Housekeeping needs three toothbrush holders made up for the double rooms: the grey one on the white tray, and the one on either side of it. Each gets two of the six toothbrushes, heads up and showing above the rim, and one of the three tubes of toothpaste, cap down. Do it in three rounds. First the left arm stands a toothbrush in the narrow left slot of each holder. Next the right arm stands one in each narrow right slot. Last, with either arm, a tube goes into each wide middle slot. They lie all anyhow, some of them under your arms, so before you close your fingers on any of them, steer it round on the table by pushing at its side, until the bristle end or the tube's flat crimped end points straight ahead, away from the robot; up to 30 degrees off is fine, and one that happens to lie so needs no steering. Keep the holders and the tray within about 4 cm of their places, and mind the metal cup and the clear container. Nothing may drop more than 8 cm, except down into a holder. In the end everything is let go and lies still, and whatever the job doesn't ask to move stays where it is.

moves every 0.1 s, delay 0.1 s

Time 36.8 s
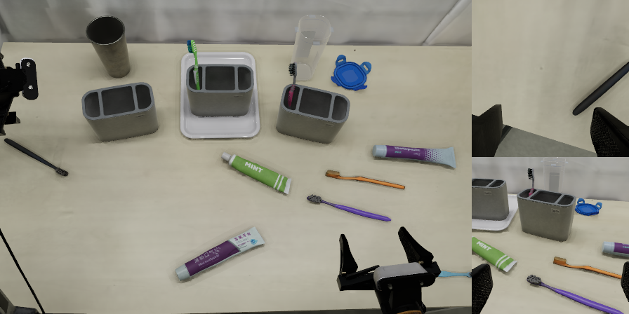C565 R567673295490529595599495512100 L388692365494597521510522403065

L495548469481509495500
L502537476486506495500
L504523482490503497500
L503514487493502498500
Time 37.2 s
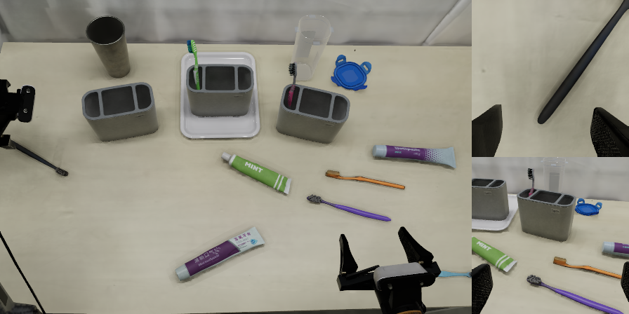C565 R567673295490529595599495512100 L385706358498600505501505400065

L503509490495502498500
L502507492495501498500
L502507492495501498500
L503507493496501498500
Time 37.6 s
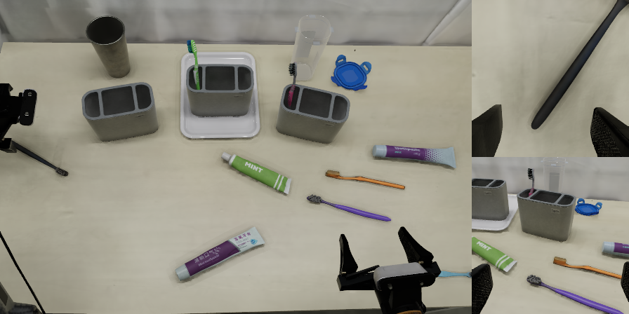C565 R567673295490529595599495512100 L385707357498600503501503400065

L502505495497501499500
L501503497
L501502497
L500501498
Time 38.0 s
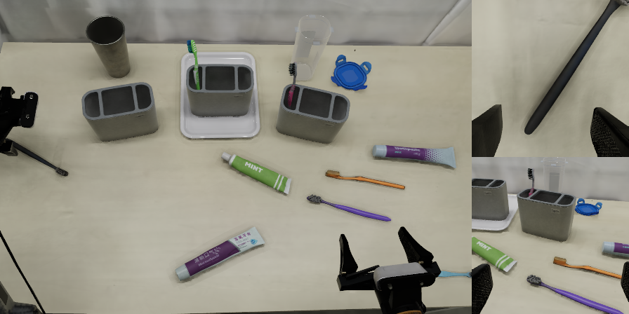C565 R567673295490529595599495512100 L386708355499600500500500400065

hold
hold
L500510496
L499520492
L499526494
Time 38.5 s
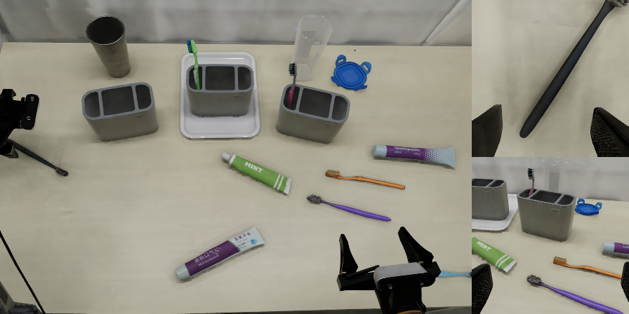C565 R567673295490529595599495512100 L386710354500600498500498400065

L497527500
L496521502
L496514502
L493507496502499501500
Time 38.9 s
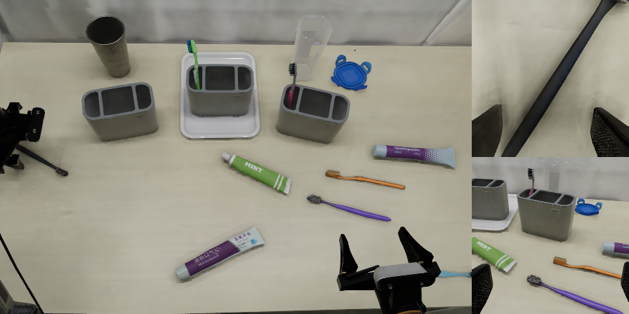C565 R567673295490529595599495512100 L386718351500600497500497400065

L491503490502497500500
L489500481502489500500
L488499473502482500500
L491500466502474500500
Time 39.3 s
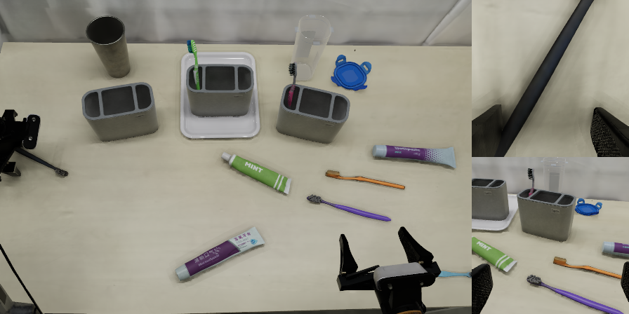C565 R567673295490529595599495512100 L383719347500600498504498400065

L494500462502470501500
L500499461502469501500
L504500460502469500500
L509500462502469500500
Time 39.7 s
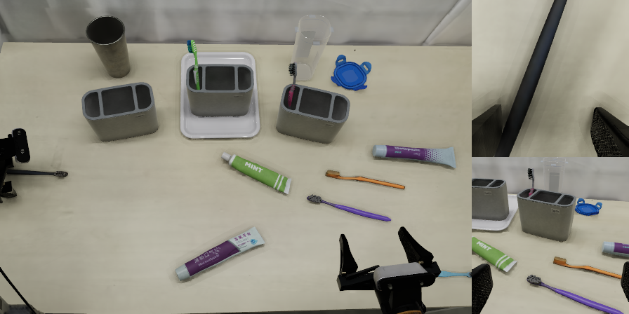C565 R567673295490529595599495512100 L382719333501600498534498406065

L513500463502469501500
L519500466502468501500
L522499468502468500500
L527500471502469500500
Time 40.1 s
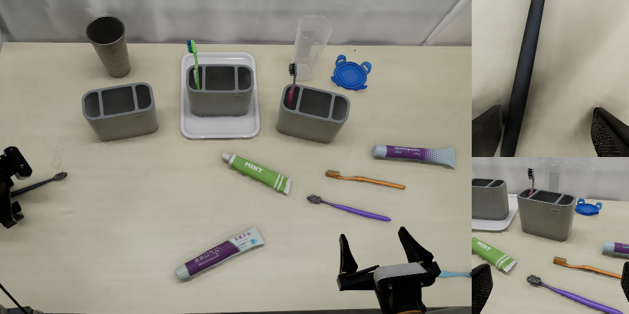C565 R567673295490529595599495512100 L387719319501600498563498423065

L530499475503470501500
L535499480503470501500
L537499484503470500500
L539499489503470500500
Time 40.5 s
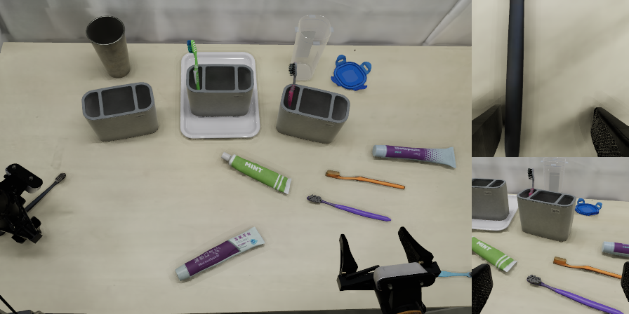C565 R567673295490529595599495512100 L397719308501600497584498446065

L541499493503470500500
L537499498503473500500
L533499501503475501500
L520498506503483501500
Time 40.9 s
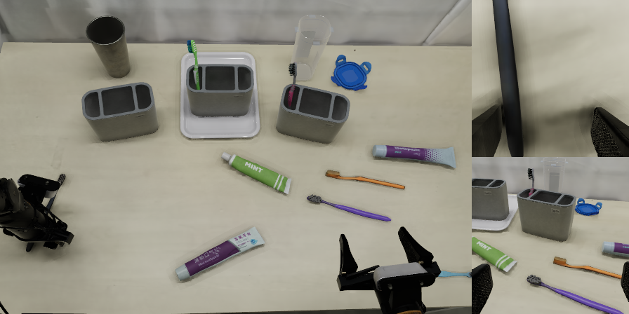C565 R567673295490529595599495512100 L410719303501600497596498473065

L510498508504490500500
L498498521504497500500
L491497532504499501500
L489497544503499501500
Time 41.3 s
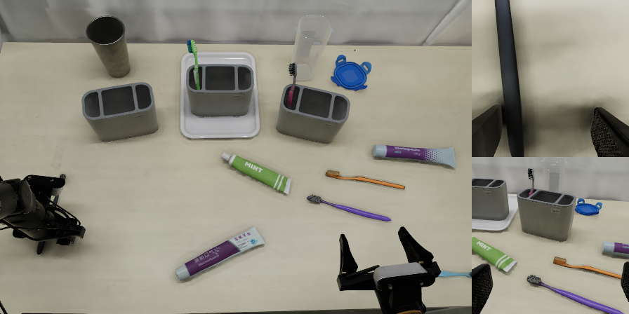C565 R567673295490529595599495512100 L413719305501600498599499484065

L490498547
L492499541
L494500535
L496499521
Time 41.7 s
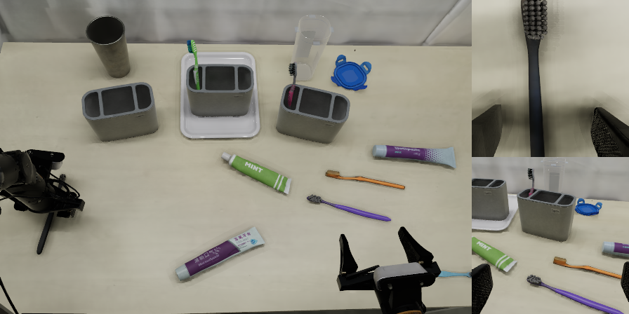C565 R567673295490529595599495512100 L411719319501600500599499484065

L498499512
L499499506
L499499505
L499499505
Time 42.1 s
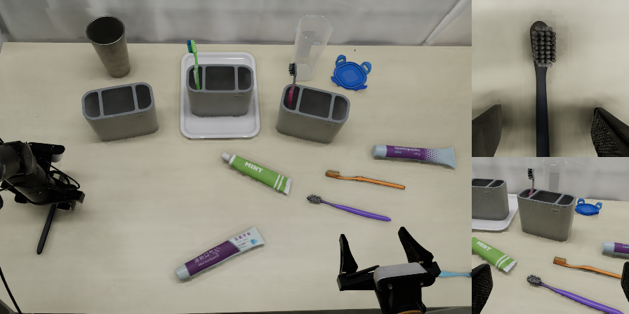C565 R567673295490529595599495512100 L410720322501600499599499484065

L499499505
L500499504
L500499503
L500499502
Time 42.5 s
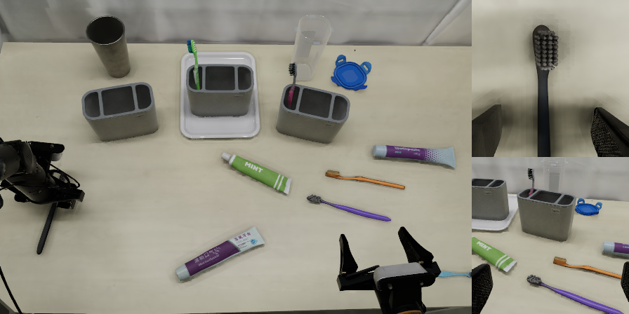C565 R567673295490529595599495512100 L410719323501600500599499485065

hold
hold
hold
L498500499501498500460
L497500497501495500460
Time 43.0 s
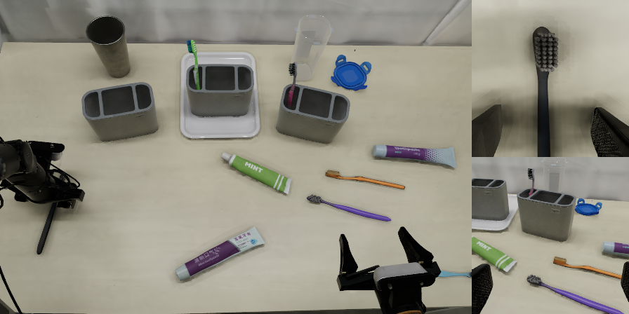C565 R567673295490529595599495512100 L410719323500600500599500485058

L497500497500495500460
L498500497500497500469
L498500498501498500482
L498500498501499500493
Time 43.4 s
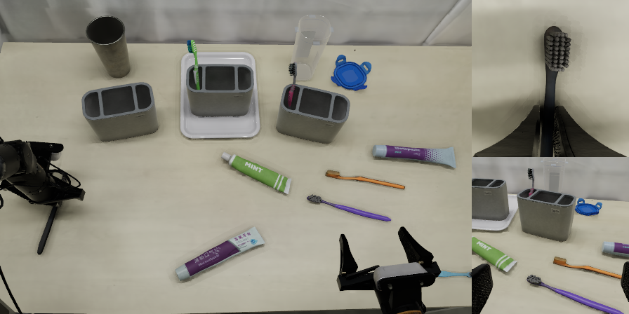C565 R567673295490529595599495512100 L410719323500600500599500488008

L498500498501499500493
L498500498500499500493
L500483505505498501493
L502467512510498502493
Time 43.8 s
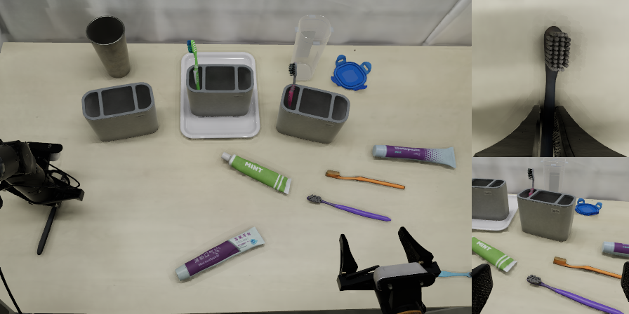C565 R567673295490529595599495512100 L409719323500600500599500489008

L508447525522496503493
L513436533531495503493
L519431536537494501493
L521429538540493499493
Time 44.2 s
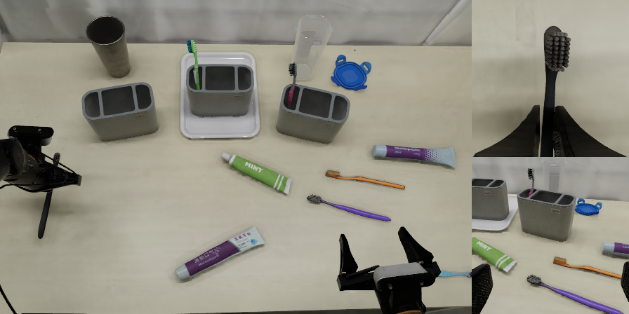C565 R567673295490529595599495512100 L412703330497597525600505494008

L524428535541494496493
L526426532541495493493
L525429527538496492493
L524432523535497491493
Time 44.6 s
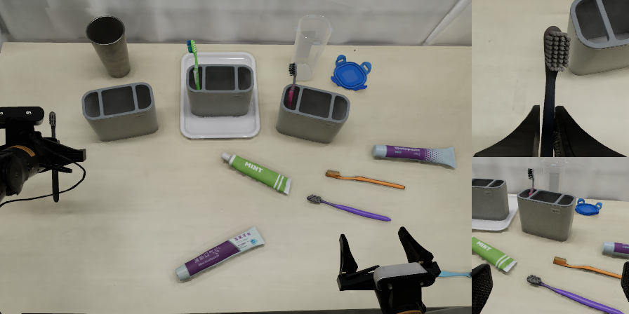C565 R567673295490529595599495512100 L419680341498576565600502501008

L518446521526498492493
L513459519518500494493
L508476513510500497493
L505484509506500498493
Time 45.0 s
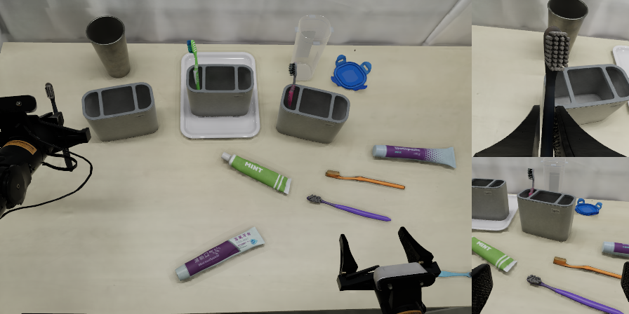C565 R567673295490529595599495512100 L424666347502557582600493503008

L503488506504500499493
L503490505503501499493
L503491505503501499493
L503491505503501500493
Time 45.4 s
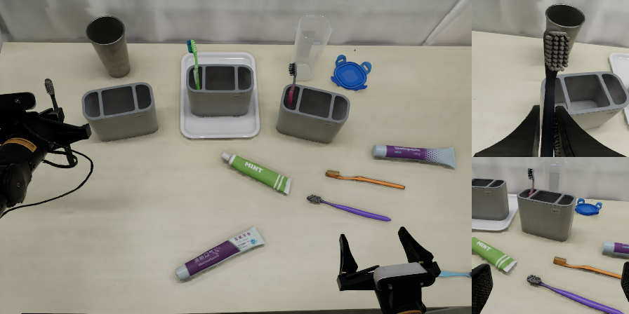C565 R567673295490529595599495512100 L425664348502556583600492503008

L502493504
L501495502
L500498501
hold
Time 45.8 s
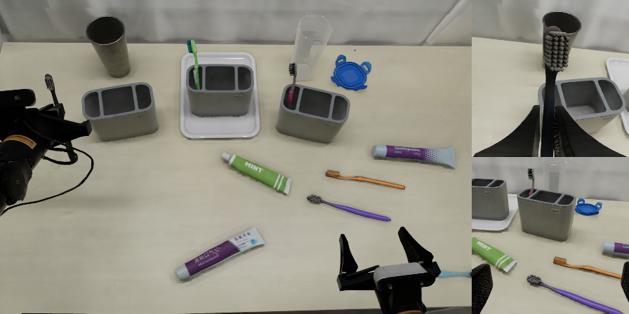C565 R567673295490529595599495512100 L425663349503554584600491502008

hold
hold
hold
hold
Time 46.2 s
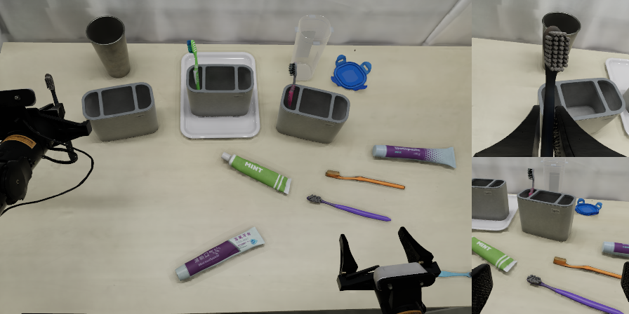C565 R567673295490529595599495512100 L426663349503554584600491502008

L500493513504499499493
L500486526508499499493
L500481540513499498493
L500481548516499498493
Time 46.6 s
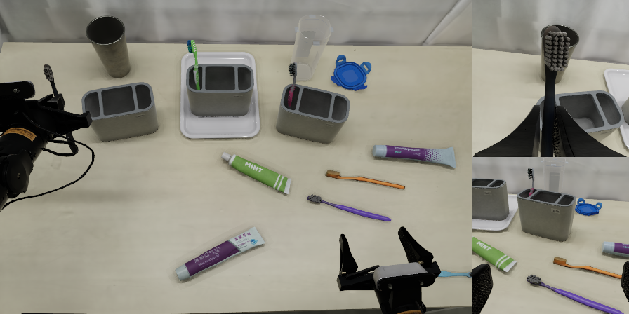C565 R567673295490529595599495512100 L426659354503548587600491502008

L501486549517500498493
L502490547517501499493
L502499538514501499493
L501506531512501499493
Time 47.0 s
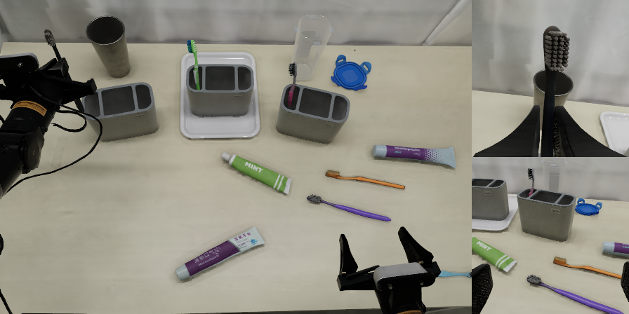C565 R567673295490529595599495512100 L426654370503531595599488501008

L501518521507501500493
L500527515504501500493
L500531509
L500534504
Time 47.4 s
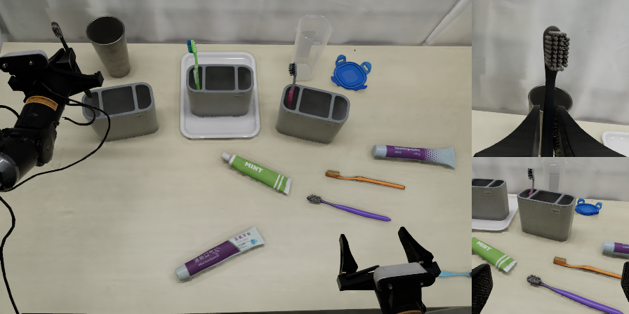C565 R567673295490529595599495512100 L427659377504522597599487499008

L500537499
L501538497
L501540495
L503541494
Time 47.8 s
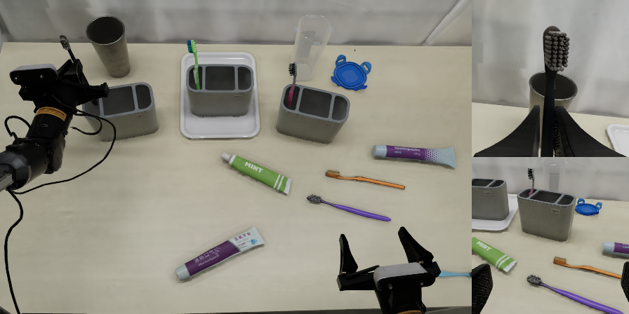C565 R567673295490529595599495512100 L427669378504521598599487498008

L503541493
L504542492499501500493
L503538491
L503534491
